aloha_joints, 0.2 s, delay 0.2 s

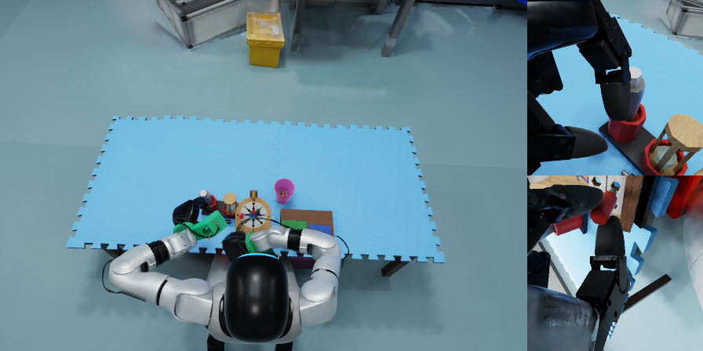R joints -53 -24 80 0 -80 -29 0, 233 46 62, 64 -2 -77, -51 74 -44, 11, tips 8 78 123, 4 98 117, -42 46 51. L joints -40 79 -67 -29 -50 36 50, 301 159 143, 26 -51 -82, -97 -14 -22, 18, tips -4 -76 127, -5 -101 122, -46 -48 60. Camera -132 -2 1105, 52 -1 -85, 1 -100 2
[-0.691, 1.371, -1.165, -0.503, -0.881, 0.633, 0.872, 0.18, -0.004, -0.076, 0.127, -0.005, -0.101, 0.122, -0.046, -0.048, 0.060, -0.929, -0.422, 1.401, -0.004, -1.396, -0.499, -0.007, 0.11, 0.008, 0.078, 0.123, 0.004, 0.098, 0.117, -0.042, 0.046, 0.051]

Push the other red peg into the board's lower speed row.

[-0.692, 1.371, -1.165, -0.503, -0.881, 0.633, 0.872, 0.25, -0.004, -0.077, 0.126, -0.005, -0.100, 0.122, -0.046, -0.048, 0.060, -0.929, -0.407, 1.412, 0.025, -1.417, -0.497, -0.020, 0.00, 0.008, 0.078, 0.123, 0.004, 0.098, 0.117, -0.042, 0.046, 0.051]
